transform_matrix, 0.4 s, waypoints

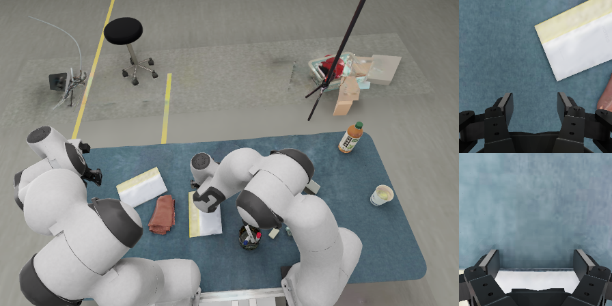R 430 117 12, 14 1 -99, 5 -100 0, 74. L 381 550 234, 0 -1 -100, 3 -100 0, 45. Camera -108 28 1192, 52 -2 -85, -7 -100 -2
right matrix: 0.989 0.050 0.137 0.430 0.050 -0.999 0.008 0.117 0.138 -0.001 -0.990 0.012; gripper: 0.074
left matrix: 1.000 0.031 -0.005 0.381 0.031 -1.000 -0.005 0.550 -0.005 0.005 -1.000 0.234; gripper: 0.045

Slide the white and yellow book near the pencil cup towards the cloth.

right matrix: 0.990 0.025 0.138 0.407 0.024 -1.000 0.005 0.107 0.139 -0.001 -0.990 0.019
left matrix: 1.000 0.031 -0.005 0.380 0.031 -1.000 -0.005 0.550 -0.005 0.004 -1.000 0.234; gripper: 0.046
